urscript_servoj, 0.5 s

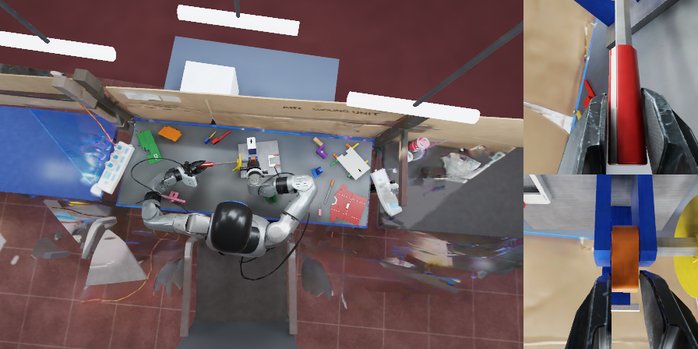R joints -92 -42 97 -34 -56 14 72, 283 -3 103, 67 18 -72, -26 97 0, 17. L joints 3 75 -19 22 -9 -64 -20, 242 204 71, 56 -76 -33, -66 -18 -73, 19. Camera 55 -72 1270, 15 2 -99, 15 -99 0
servoj([-1.6030, -0.7327, 1.6997, -0.5996, -0.9859, 0.2370, 1.2571]) # right
rq_move(204) # right
servoj([0.0498, 1.3144, -0.3320, 0.3842, -0.1542, -1.1114, -0.3476]) # left
rq_move(196) # left

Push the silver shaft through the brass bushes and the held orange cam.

servoj([-1.6030, -0.7327, 1.7000, -0.5991, -0.9860, 0.2389, 1.2571]) # right
rq_move(255) # right
servoj([0.0613, 1.3451, -0.3523, 0.3589, -0.2133, -1.0874, -0.3761]) # left
rq_move(255) # left
